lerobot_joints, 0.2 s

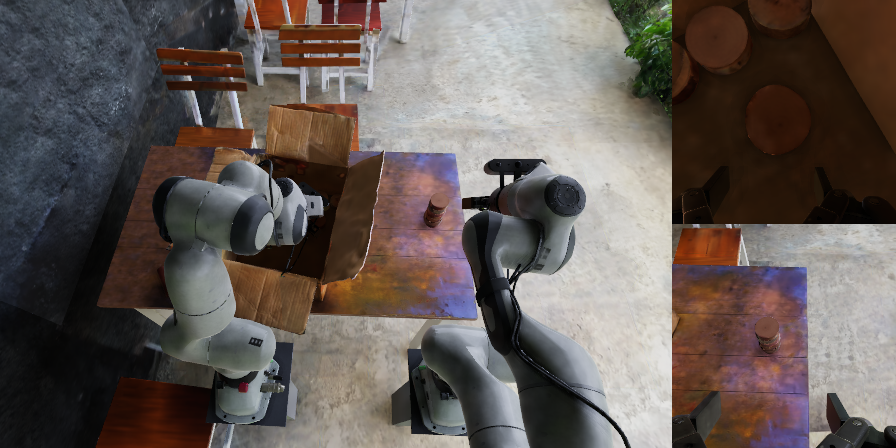R joints -5 -64 -5 -161 -1 126 -10, 356 -338 399, 50 -1 -87, 3 -100 3, 87. L joints -7 16 -11 -149 -18 176 38, 468 150 32, 18 -14 -97, -62 -79 -1, 74. Camera -188 20 1242, 49 2 -87, 5 -100 0
{"right_j1.pos": -4.9, "right_j2.pos": -63.8, "right_j3.pos": -5.3, "right_j4.pos": -161.0, "right_j5.pos": -1.5, "right_j6.pos": 126.2, "right_j7.pos": -9.8, "right_grip.pos": 99, "left_j1.pos": -7.0, "left_j2.pos": 15.6, "left_j3.pos": -11.0, "left_j4.pos": -149.3, "left_j5.pos": -17.6, "left_j6.pos": 176.3, "left_j7.pos": 38.4, "left_grip.pos": 84}

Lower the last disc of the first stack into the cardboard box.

{"right_j1.pos": -4.9, "right_j2.pos": -63.8, "right_j3.pos": -5.3, "right_j4.pos": -161.0, "right_j5.pos": -1.5, "right_j6.pos": 126.2, "right_j7.pos": -9.8, "right_grip.pos": 99, "left_j1.pos": -7.0, "left_j2.pos": 16.9, "left_j3.pos": -11.7, "left_j4.pos": -148.9, "left_j5.pos": -18.4, "left_j6.pos": 177.4, "left_j7.pos": 37.6, "left_grip.pos": 38}
